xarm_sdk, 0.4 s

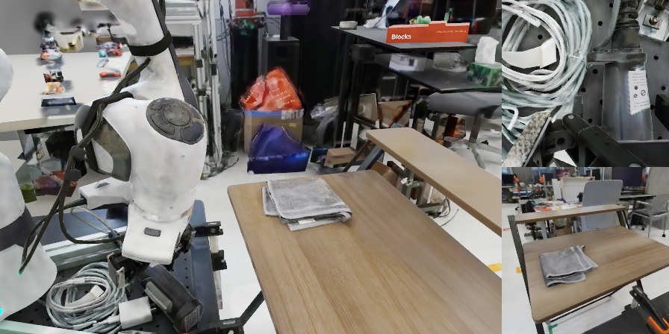R 225 1 34, -23 30 -93, 81 59 -1, 72. Camera 328 -527 497, 13 89 -44, 99 -14 0
arm.set_servo_cartesian([225.0, 0.6, 34.2, -179.5, -22.1, 126.0])
arm.set_gripper_position(685)

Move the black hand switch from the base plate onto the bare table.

arm.set_servo_cartesian([227.0, 4.5, 35.4, -180.0, -21.9, 127.5])
arm.set_gripper_position(681)
